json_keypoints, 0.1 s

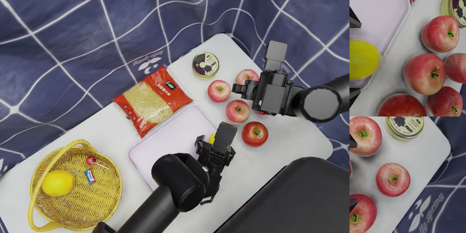R 285 -329 117, 33 -25 -91, -74 -67 -8, 72. L 224 -163 36, 31 -53 -79, -86 -51 0, 83. Camera 168 45 832, 25 -19 -95, -60 -80 0
{"right": {"points": [245.2, -298.4, 226.1, 318.8, -298.3, 120.8, 250.9, -359.3, 113.2]}, "left": {"points": [186.0, -99.0, 130.5, 179.4, -188.6, 35.8, 267.8, -136.7, 36.1]}}

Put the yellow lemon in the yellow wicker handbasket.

{"right": {"points": [261.1, -292.7, 231.0, 335.3, -286.9, 126.5, 271.2, -349.7, 116.6]}, "left": {"points": [187.2, -103.9, 121.9, 182.0, -192.3, 27.1, 267.1, -142.7, 27.3]}}
